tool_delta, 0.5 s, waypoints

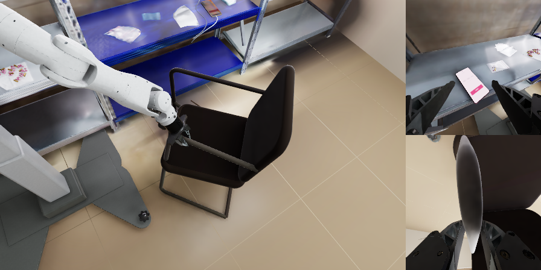R 20 951 505, 51 84 -20, 38 -1 93, 24. L -1206 815 452, -16 59 79, 98 -2 21, 82. Camera 950, 8 86 50, 100 -9 0

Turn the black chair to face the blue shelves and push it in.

R523503487502504503493
